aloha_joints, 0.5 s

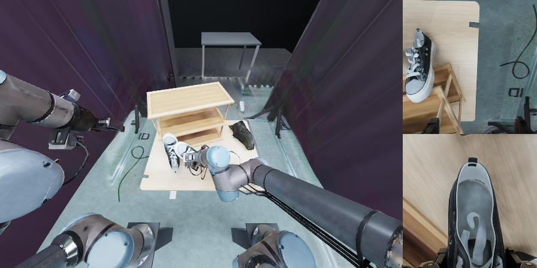R joints 113 -91 136 -165 -83 -40, 386 39 143, 41 31 -86, -85 46 -24, 68. L joints 72 -126 113 -102 -82 -16, 372 365 414, 45 0 -89, -1 100 0, 88. Camera 80 8 763, 62 0 -79, 1 -100 0
[1.259, -2.197, 1.969, -1.777, -1.426, -0.285, 1.00, 1.967, -1.581, 2.373, -2.881, -1.447, -0.691, 0.77]

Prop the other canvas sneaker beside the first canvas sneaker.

[1.259, -2.197, 1.969, -1.777, -1.426, -0.285, 1.00, 2.088, -1.408, 2.416, -3.391, -1.603, 0.110, 0.31]
